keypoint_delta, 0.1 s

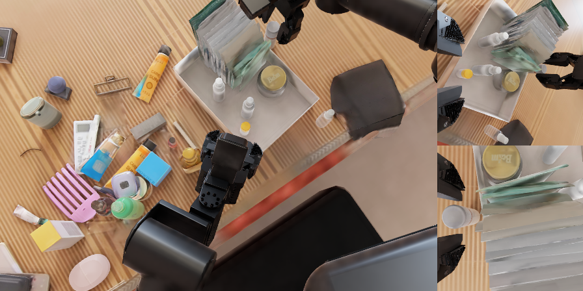R 130 915 467, -12 99 -8, -57 -1 82, 48. L 36 826 170, 24 69 68, 94 0 -33, 42. Camera 1003, 0 98 19, 100 0 0

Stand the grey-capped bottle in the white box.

R500521499499499504505500497 L500500500496500502505500499
